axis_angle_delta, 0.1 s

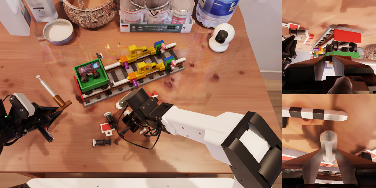R 291 12 19, 33 35 -88, -73 68 0, 23. L 269 243 109, 60 -61 -52, 71 71 -1, 13. Camera 3 -4 784, 45 -2 -90, 2 -100 3

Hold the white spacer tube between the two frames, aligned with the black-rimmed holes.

right position: 0.1 -0.1 1.4; rotation: -0.75 -0.13 -0.65 0.5; gripper: 0.9
left position: 0.0 0.0 0.0; rotation: -0.51 -0.13 -0.85 0.1; gripper: 0.0
